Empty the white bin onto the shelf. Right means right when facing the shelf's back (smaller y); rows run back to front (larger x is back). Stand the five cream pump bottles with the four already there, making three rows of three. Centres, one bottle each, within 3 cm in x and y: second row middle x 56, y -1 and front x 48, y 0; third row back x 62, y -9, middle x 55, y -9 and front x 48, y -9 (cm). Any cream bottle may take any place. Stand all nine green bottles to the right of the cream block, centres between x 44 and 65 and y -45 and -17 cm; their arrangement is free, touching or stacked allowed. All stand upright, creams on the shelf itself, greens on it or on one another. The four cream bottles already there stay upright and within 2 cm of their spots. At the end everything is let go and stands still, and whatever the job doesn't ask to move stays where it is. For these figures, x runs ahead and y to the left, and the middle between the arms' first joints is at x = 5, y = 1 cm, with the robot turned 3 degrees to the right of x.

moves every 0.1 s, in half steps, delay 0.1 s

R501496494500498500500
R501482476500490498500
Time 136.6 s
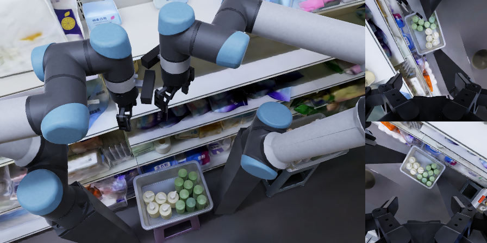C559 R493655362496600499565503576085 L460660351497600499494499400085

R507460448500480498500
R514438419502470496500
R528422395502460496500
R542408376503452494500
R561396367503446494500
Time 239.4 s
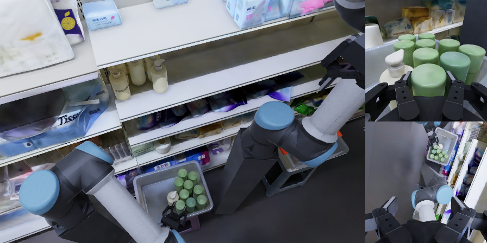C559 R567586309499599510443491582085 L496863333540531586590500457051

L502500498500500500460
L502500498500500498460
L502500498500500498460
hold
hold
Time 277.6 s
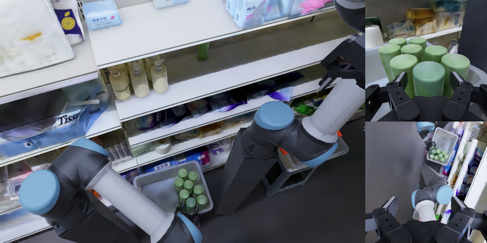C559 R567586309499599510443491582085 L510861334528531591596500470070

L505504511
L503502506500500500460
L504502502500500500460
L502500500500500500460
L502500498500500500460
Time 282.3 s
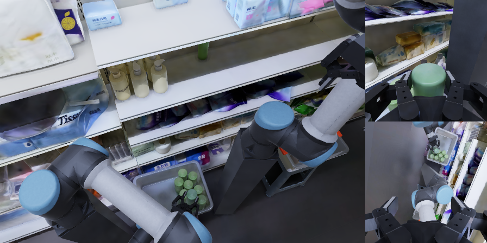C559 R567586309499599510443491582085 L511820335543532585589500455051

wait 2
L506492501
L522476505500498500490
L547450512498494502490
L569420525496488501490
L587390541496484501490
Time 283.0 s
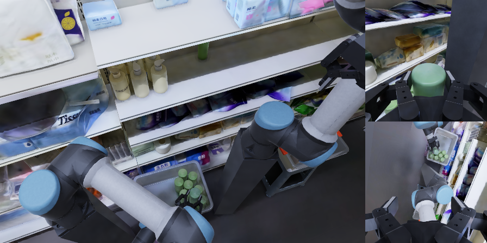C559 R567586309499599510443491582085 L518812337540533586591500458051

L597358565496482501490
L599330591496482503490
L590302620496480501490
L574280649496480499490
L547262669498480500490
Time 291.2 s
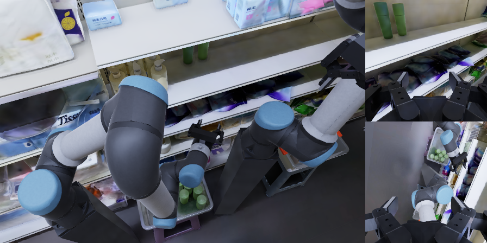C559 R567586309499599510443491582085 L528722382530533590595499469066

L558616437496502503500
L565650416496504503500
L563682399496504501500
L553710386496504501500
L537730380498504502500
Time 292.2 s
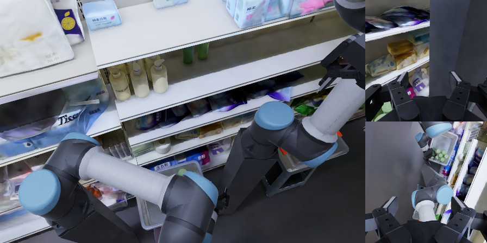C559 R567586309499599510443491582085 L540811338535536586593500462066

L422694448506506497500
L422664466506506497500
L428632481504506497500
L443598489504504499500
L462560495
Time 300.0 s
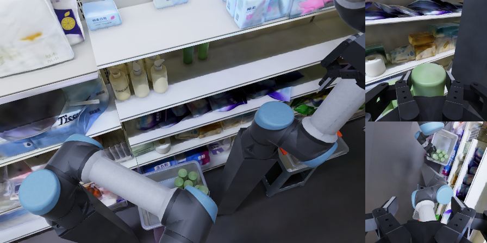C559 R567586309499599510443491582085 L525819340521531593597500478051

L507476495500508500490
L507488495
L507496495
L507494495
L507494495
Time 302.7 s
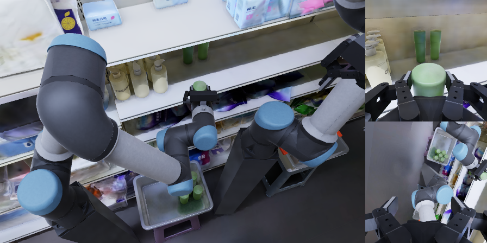C559 R567586309499599510443491582085 L515694409499531595600500501051

L496502501
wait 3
L497502520500496500490
L491502567498490500490
L479504634496482499490
L455506694494476501490
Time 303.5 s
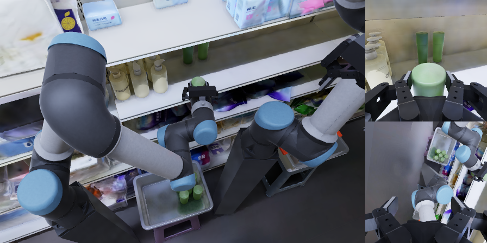C559 R567586309499599510443491582085 L514694420494532595600500507051

L428508735494472499490
L400506749496472499490
L382508733500476500490
L383506691502480502490
L416508624502488502490
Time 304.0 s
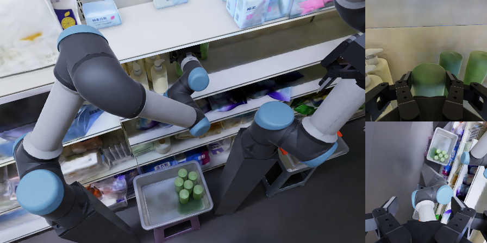C559 R567586309499599510443491582085 L491694472475533591596500527051

L461504555
L492506513
L502504500
L504504501
L504504501
L504504501
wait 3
L500508500
L500516500
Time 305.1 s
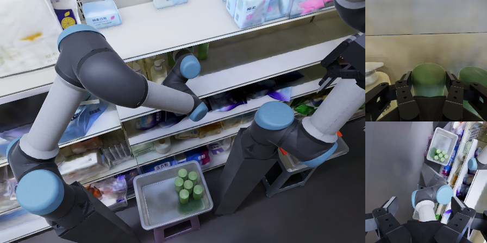C559 R567586309499599510443491582085 L486695479473533590596500529051

L500518500
L500514500
L500510500
L500508500
L500506500
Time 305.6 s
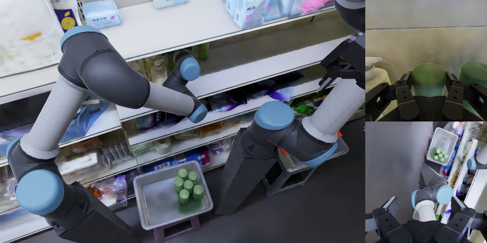C559 R567586309499599510443491582085 L486698479473533590596500529051

L500504500500500498515
L500504500500500500515
L500504500500500500515
L500504500500500500509
L501494492
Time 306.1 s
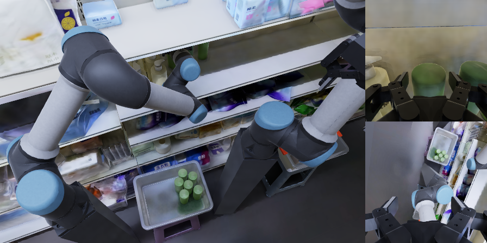C559 R567586309499599510443491582085 L487698479473533590596500529066

L504484486
L505476480
L506474481
L502480486
L501488494
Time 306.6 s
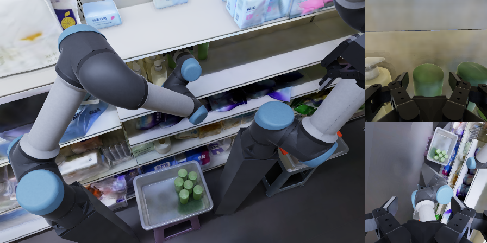C559 R567586309499599510443491582085 L488695475473533590596500529066

L498494498
L498494498
L498494498
L498494500
hold
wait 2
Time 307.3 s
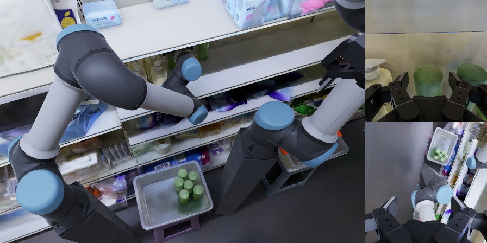C559 R567586309499599510443491582085 L488694475473533590596499529066

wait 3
L517510480498502500500
L564534425498512500500
L620562346498524500500
L658584272500536500500
L608558334500526500500
L597560311500530500500
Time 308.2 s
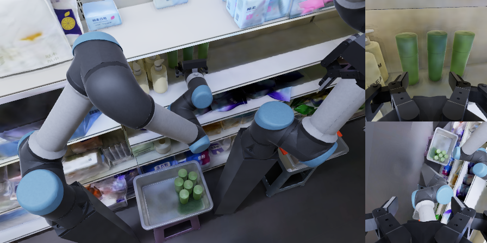C559 R567586309499599510443491582085 L511707442489534593599500511066

L587566275500536500500
L576556302500532500500
L550542317500530498500
L531538322500530498500
L529542292502534498500
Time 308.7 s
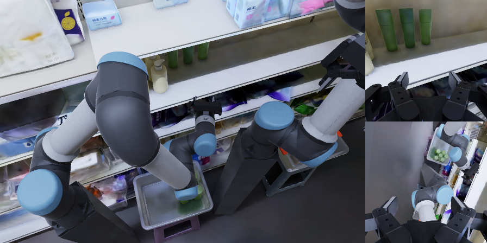C559 R567586309499599510443491582085 L525718399512534593599500487066

L512522373502522498500
L505508442500510500500
L502502486
hold
hold
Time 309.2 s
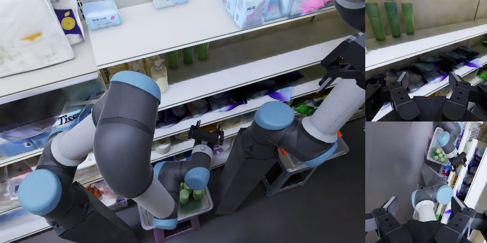C559 R567586309499599510443491582085 L526721383521533592597501477066

hold
L504510497
L518534486
L536570468
L553610450498502500500
L561646435496502501500
L558680425
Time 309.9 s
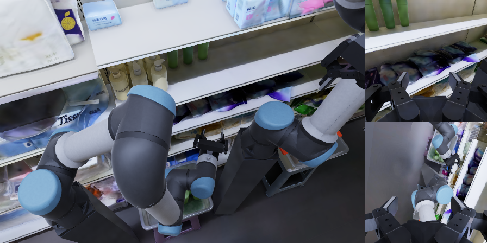C559 R567586309499599510443491582085 L534738375522535591597500476066

L549706416
L533728412
L516740409498502500500
L493746414
L467746423502502500500
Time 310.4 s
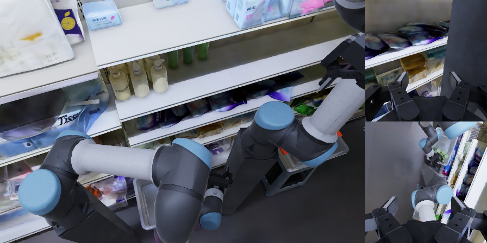C559 R567586309499599510443491582085 L541789355523536590597500476066

L448736437
L432720449506502501500
L422698464
L420670478506502499500
L427638489
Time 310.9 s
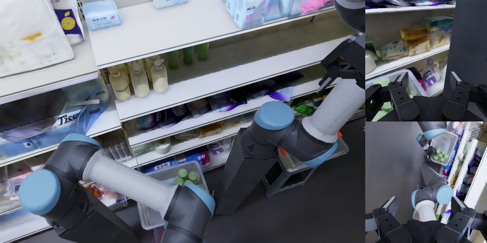C559 R567586309499599510443491582085 L527837344524533591597500475066

L440600496504502499500
L460562499
L480528501
L494510501
L496504501
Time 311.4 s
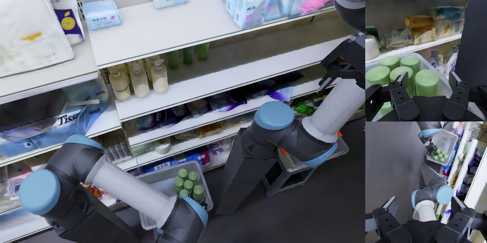C559 R567586309499599510443491582085 L519850343525531592596500474066

L496504501
L496504501
L496504501
L498502502
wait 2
L504502501500484500500
L510504501500470500500
L516502500500458498500
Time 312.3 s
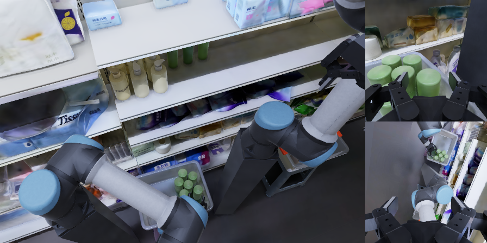C559 R567586309499599510443491582085 L519851343517531594598501482066

L518502500500460498500
L518500498500460498500
L518500500500460498500
L520502501500460498500
L520506503498462498500
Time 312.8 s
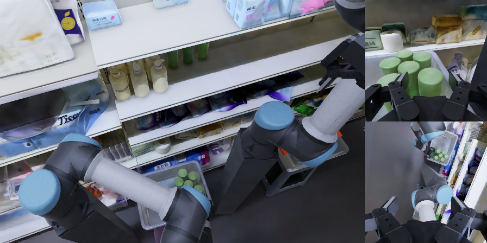C559 R567586309499599510443491582085 L522852344486530594599500514066

L511516507498474500500
L502522512500486500500
L498526514
L496526514
L496524516
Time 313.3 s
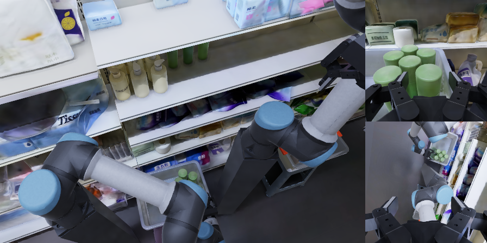C559 R567586309499599510443491582085 L523857346475531592597500526066

L495524520
L497518520
L497516520
L497510520
L495510522
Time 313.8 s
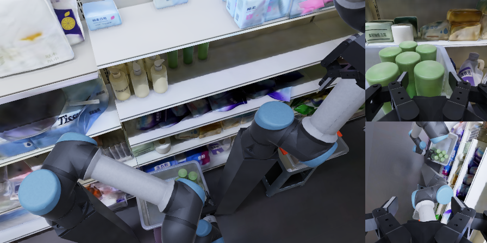C559 R567586309499599510443491582085 L522861350475531592597500526066

L495506522
L495506522
L496502518
L496502516
L497500508500500500460
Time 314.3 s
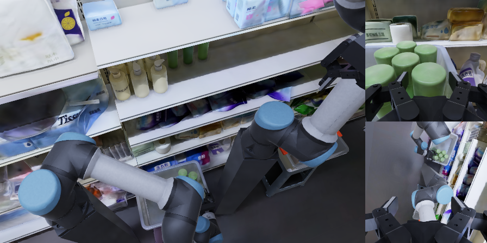C559 R567586309499599510443491582085 L521862354475531592597500526066

L499500504500500500460
L500500502500500500460
L502500502500500500460
L502500502500500500460
L502500502500500500460
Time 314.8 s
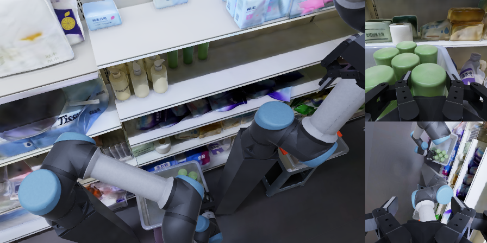C559 R567586309499599510443491582085 L521862354475531592597500526051

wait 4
L500492500
L500484500
L500472498
L504466499
L506462497
L506462497
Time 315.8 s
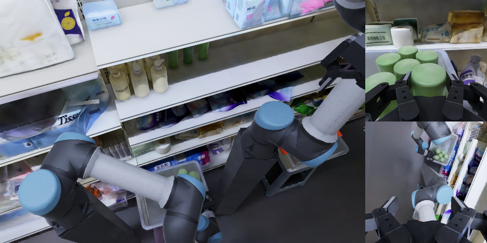C559 R567586309499599510443491582085 L520857355475530592597501526051

L506462497
L506464497
L506464497500506498490
L506462497500512498490
L506460497498516498490
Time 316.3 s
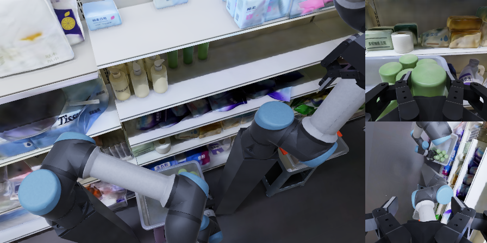C559 R567586309499599510443491582085 L520850355478530593597500523051

L508460497498514500490
L508460497500514500490
L509462495500512500490
L509464495500514498490
L509462495500514498490
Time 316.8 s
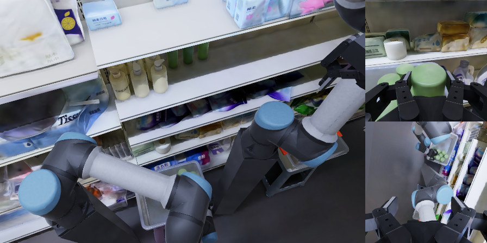C559 R567586309499599510443491582085 L520843355488531594599501513051

L508460497500516498490
L507460495500514500490
L507462495500514500490
L507464495500514500490
L508462497500514500490
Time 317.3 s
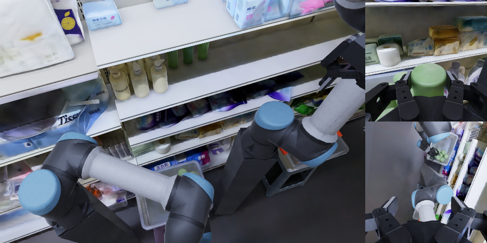C559 R567586309499599510443491582085 L520836355498531595600500502051

L506462497500514500490
L506460497500514500490
L507460495498516498490
L509460495498516498490
L507462495500514500490
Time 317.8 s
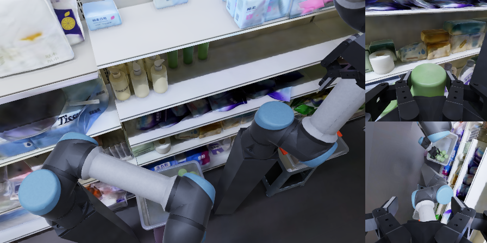C559 R567586309499599510443491582085 L520828355509531595600500490051

L506464497500512500490
L506462497500514500490
L506462497500514498490
L507460495500516500490
L507462495500514500490
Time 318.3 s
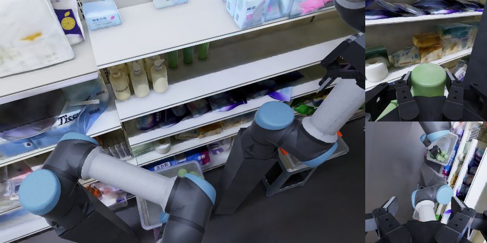C559 R567586309499599510443491582085 L521821355519531593598500480051

L504462497500514500490
L502476496500508500490
L502488496
L502498496
L502496498
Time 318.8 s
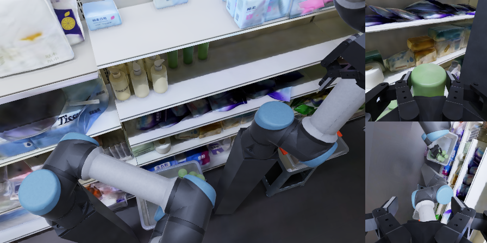C559 R567586309499599510443491582085 L521817354524531592597500474051

L502496498
L502496498
L502498498
hold
L508488501
L525464511500498500490
L547424526498494500490
L565382545496492499490
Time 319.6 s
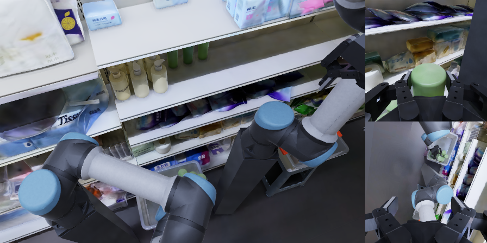C559 R567586309499599510443491582085 L525811356523532592597500475051

L574342566496490501490
L573308590496490501490
L564278613496488499490
L544256633496488499490
L516242645498488500490
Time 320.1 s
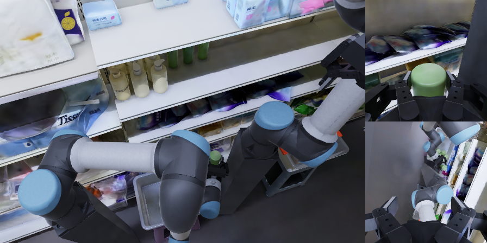C559 R567586309499599510443491582085 L540767377516535593599500483051

L487236652500488500490
L459244648502488498490
L438258639504490499490
L422286621504492499490
L421322599504492499490
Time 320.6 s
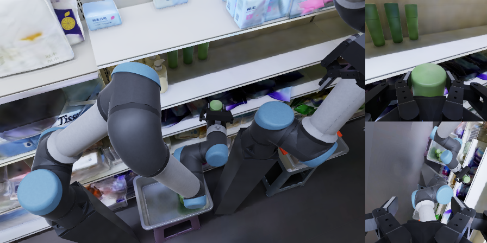C559 R567586309499599510443491582085 L531710409508533594600500492051

L432366572504494499490
L454418543
L477464519
L493492505
hold
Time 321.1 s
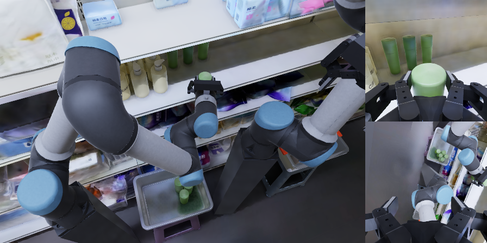C559 R567586309499599510443491582085 L522692419506531595600500494051

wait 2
L506500513
L523504543496498499490
L541510590494498499490
L551516636492498499490
L551518672
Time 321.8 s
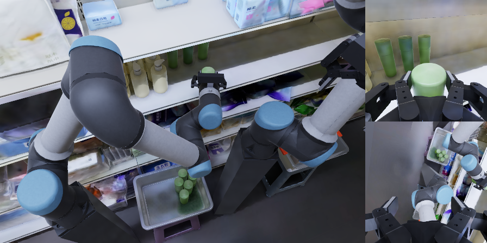C559 R567586309499599510443491582085 L528693432505534594600499495051

L540514693
L521510696
L503508682
L493506650502502500490
L492506598
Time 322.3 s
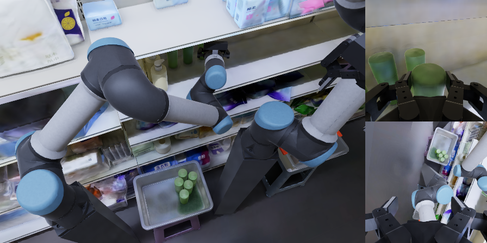C559 R567586309499599510443491582085 L532694474505534594600499495051

L494506544
L499504510
L500506500
L500506500
L502506500
L502506500
hold
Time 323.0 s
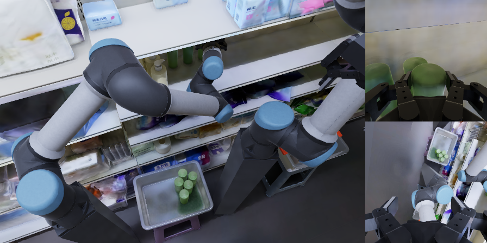C559 R567586309499599510443491582085 L531695479506533594600499494051

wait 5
L500506500
L500514500
L500516500
L500512500
L500508500
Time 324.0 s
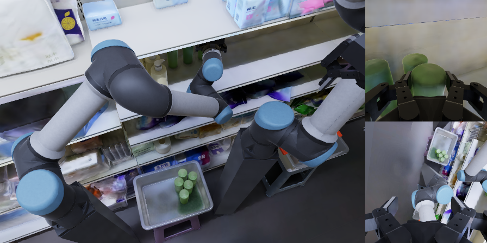C559 R567586309499599510443491582085 L531697479506534594600499494051

L500506500
L500504500
L500502500502500500515
L500502500502500500515
L500502500500500500515
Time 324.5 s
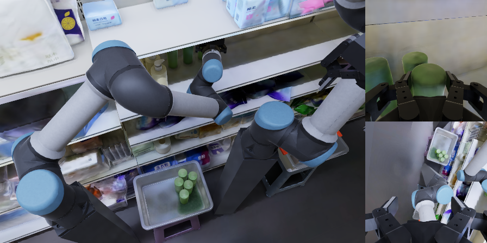C559 R567586309499599510443491582085 L531698479506533594600499494057

L500502500500500500509
L501494492
L498482486
L499476480
L499472480
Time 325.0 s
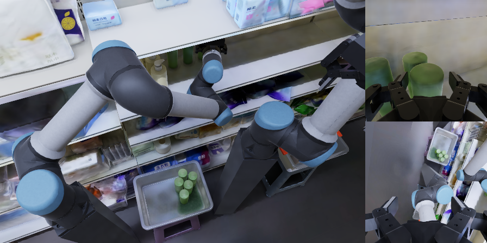C559 R567586309499599510443491582085 L531697477506533594600500494066

L500480486
L499488492
L498494498
L498494498
L498494500
L498494500
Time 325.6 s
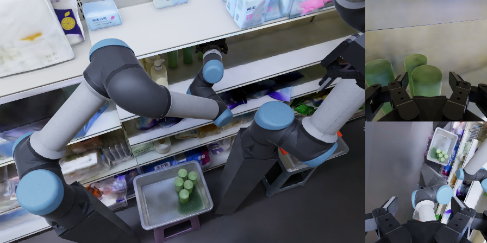C559 R567586309499599510443491582085 L531695476506533594600500494066

L500496500
hold
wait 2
L503504490
L511518465496498499500
L521536428492498499500
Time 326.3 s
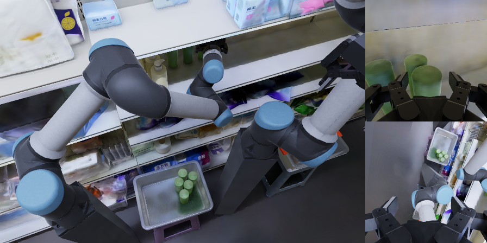C559 R567586309499599510443491582085 L532695474505533594600499495066

L528554391490498499500
L528564360492498499500
L520570339492496499500
L510568326494496501500
L497564320
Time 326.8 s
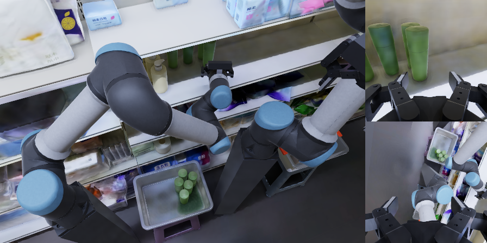C559 R567586309499599510443491582085 L537710442503540592600499497066

L482556324502500502500
L469546335506502501500
L462534354508502501500
L459524376508504499500
L462516400508504499500
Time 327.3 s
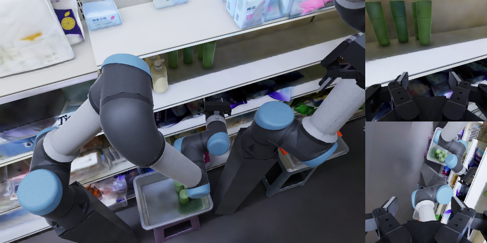C559 R567586309499599510443491582085 L530720406503537593600500496066

L467510425508504499500
L480504455
L492502481
L499500496
hold
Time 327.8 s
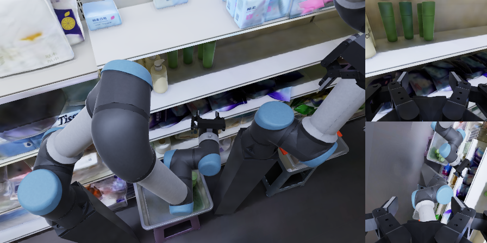C559 R567586309499599510443491582085 L525721396505533594600500495066

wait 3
L505510495
L519536480498502500500
L536574456496504501500
L549616432494504501500
L554654410492504501500
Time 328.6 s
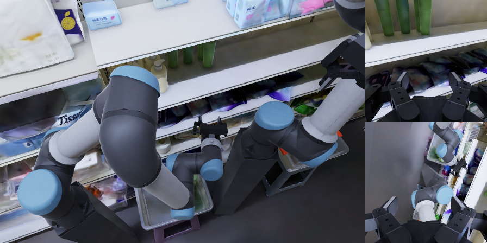C559 R567586309499599510443491582085 L530731389507535593600500493066

L550684391492504501500
L538710378492504501500
L517728369494504501500
L493740368494502501500
L466742373
